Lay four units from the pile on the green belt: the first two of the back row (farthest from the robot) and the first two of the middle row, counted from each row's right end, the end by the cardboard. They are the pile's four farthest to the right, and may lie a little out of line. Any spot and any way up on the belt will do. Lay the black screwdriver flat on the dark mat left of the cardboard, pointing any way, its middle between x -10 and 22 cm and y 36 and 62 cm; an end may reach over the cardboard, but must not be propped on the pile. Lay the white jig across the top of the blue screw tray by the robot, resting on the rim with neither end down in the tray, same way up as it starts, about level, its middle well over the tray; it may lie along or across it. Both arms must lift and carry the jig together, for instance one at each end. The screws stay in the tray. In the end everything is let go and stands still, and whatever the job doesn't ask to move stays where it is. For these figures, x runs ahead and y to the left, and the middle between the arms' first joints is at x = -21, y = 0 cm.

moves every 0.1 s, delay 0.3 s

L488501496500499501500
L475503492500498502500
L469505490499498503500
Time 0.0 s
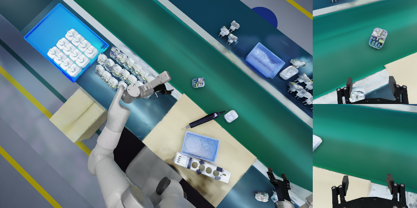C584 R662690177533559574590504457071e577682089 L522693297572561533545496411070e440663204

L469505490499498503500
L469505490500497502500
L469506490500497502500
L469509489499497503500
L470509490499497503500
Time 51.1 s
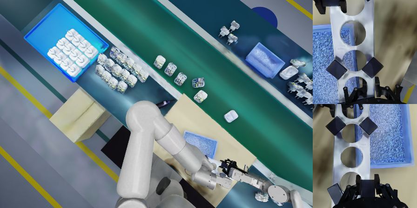C584 R595706183449584517531500595025e633637092 L561708182517597486467492406015e496627247

R500501521500498500490e504492525 L499500517
R501501523e504489528 L500501520500498500490e492485503
R502499526501498499490 L501500521e493482503
R501499515 L500499512
R500503510 L499503508
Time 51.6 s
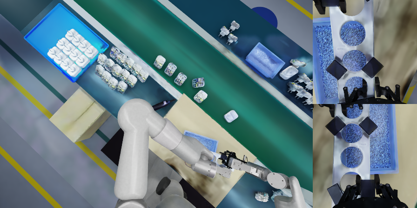C584 R595707194448584515529501596025e634638104 L561709192517597486469491405015e491622248

R500506510500499500490e501492515 L499505508
R499506511e501490517 L498506508499499501490e500490501
R501504509500498499490 L499504506e502487501
R501502507 L499502505
R500504503 L499504501
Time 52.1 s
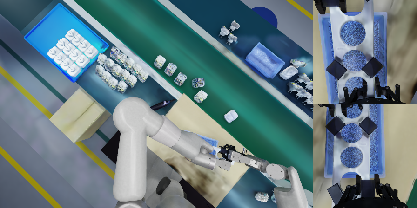C584 R596708202448584515528500596025e634635113 L561710199518598487471492405015e489618249

R500506500e501493505 L499506498
R499508499e502492505 L498507498
R500507500 L499507498e505495500
R500505500 L499505498e505493500
R500503500500500500520 L498503499499500500522
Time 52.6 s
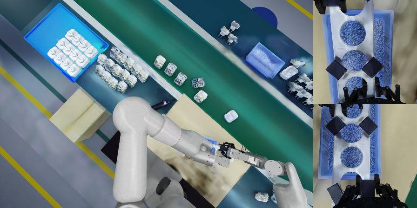C584 R596710204448584515527500596025e634633117 L562712201517598487471493405015e490615249

R499502499500500500520 L498501498499500500522
R499502499499500500517e501494503 L498501498499499500518
R498501498499499500505e501494503 L499501500500499500505
R498500498 L499501500e503497500
R498501498 Le503496500
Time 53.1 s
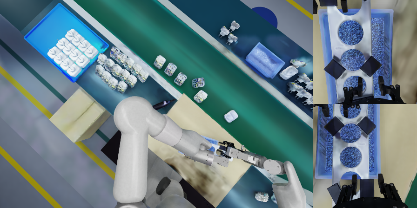C584 R597712204449585515527499596041e634632118 L561714201518597486471492405032e491614249

R498501499
hold
hold
R506489498 L498487501
R513479497 L496475503
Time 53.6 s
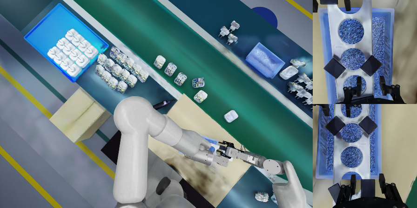C584 R596712204449585514526500596043e634631118 L561714201518597486472492404035e491613249

R518473497 L497469507
R518472497 L497470507
R511483499 L499482505
R505494501e502491499 L501493503
Re501494501
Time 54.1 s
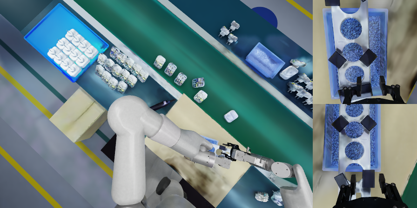C584 R601705202449585513526501597043e636628116 L559705201517597486472491404035e488609249

R502499500
hold
hold
hold
hold
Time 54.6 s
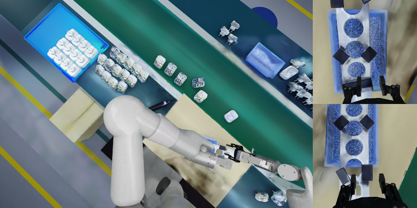C584 R603701202449585514526500597043e636625115 L559702202518597486472492404035e486606249

hold
hold
hold
hold
hold
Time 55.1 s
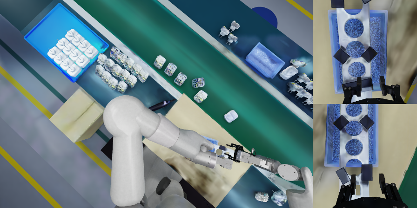C584 R603701202449585514526500597043e636625115 L559702202518597486472492404035e486606249

hold
hold
hold
hold
hold
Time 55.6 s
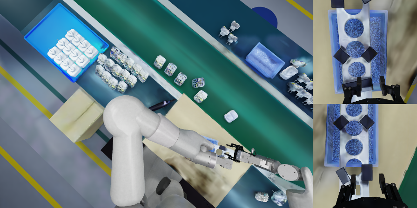C584 R603701202449585514526500597043e636625115 L559702202518597486472492404035e485606249

done
